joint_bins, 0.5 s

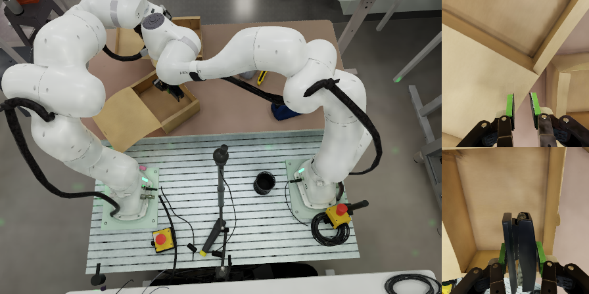R joints 48 26 16 -86 -7 112 30, 335 189 127, -1 0 -100, 61 -79 -1, 37. L joints -24 -1 10 -120 0 120 44, 527 279 140, 0 0 -100, -83 -56 0, 21. Camera -295 28 1081, 35 -2 -94, -6 -100 0

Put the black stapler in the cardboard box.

133 138 127 143 127 124 139 0 128 128 128 128 128 128 128 63
